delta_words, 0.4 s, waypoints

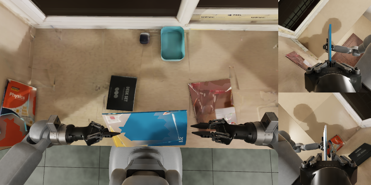R 171 636 -51, -100 0 6, 4 67 74, 26. L -102 666 -66, 100 -8 3, -3 -66 -75, 5. Camera 905, -3 99 12, 100 4 0

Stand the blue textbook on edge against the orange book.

R right 36 down 29 away 26 tipnear 4 cw 6 tipright 10 open 23 L left 76 down 17 near 4 tipaway 5 ccw 15 tipleft 3 close 5
